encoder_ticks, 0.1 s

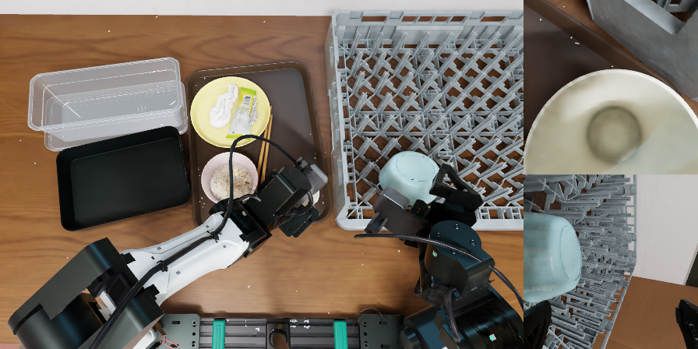R joints 24 26 22 -25 34 -71, 237 -251 196, 89 -23 -39, 37 -13 92, 91. L joints -49 94 43 -1 0 -2, 262 -38 56, 43 -45 -78, -73 -68 -1, 73. Camera 62 33 786, 32 0 -95, 0 -100 0
2326,2339,2302,1760,2436,1235,91,1488,3118,2533,2040,2043,2029,73

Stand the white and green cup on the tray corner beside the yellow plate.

2326,2339,2302,1760,2436,1235,91,1487,3085,2579,1995,2039,2023,61
